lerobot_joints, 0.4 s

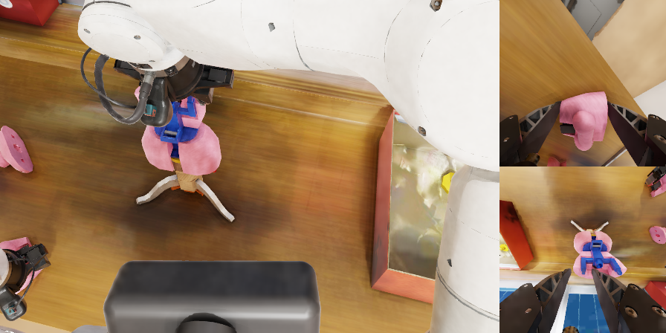R joints 55 -94 -36 -87 38 -13 64, 410 71 331, 28 -7 -96, 18 98 -2, 38. L joints -73 -20 127 -125 38 5 -33, 236 406 15, 20 15 -97, -58 81 1, 69. Camera 0 -25 854, 49 2 -87, 2 -100 -1
{"right_j1.pos": 54.5, "right_j2.pos": -93.9, "right_j3.pos": -36.4, "right_j4.pos": -86.8, "right_j5.pos": 37.6, "right_j6.pos": -12.8, "right_j7.pos": 64.3, "right_grip.pos": 46, "left_j1.pos": -73.4, "left_j2.pos": -20.3, "left_j3.pos": 127.0, "left_j4.pos": -124.9, "left_j5.pos": 38.0, "left_j6.pos": 4.9, "left_j7.pos": -33.5, "left_grip.pos": 84}

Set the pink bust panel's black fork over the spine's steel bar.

{"right_j1.pos": 54.5, "right_j2.pos": -93.9, "right_j3.pos": -36.4, "right_j4.pos": -86.8, "right_j5.pos": 37.6, "right_j6.pos": -12.8, "right_j7.pos": 64.3, "right_grip.pos": 46, "left_j1.pos": -74.2, "left_j2.pos": -21.7, "left_j3.pos": 127.6, "left_j4.pos": -125.6, "left_j5.pos": 37.0, "left_j6.pos": 4.9, "left_j7.pos": -32.8, "left_grip.pos": 35}
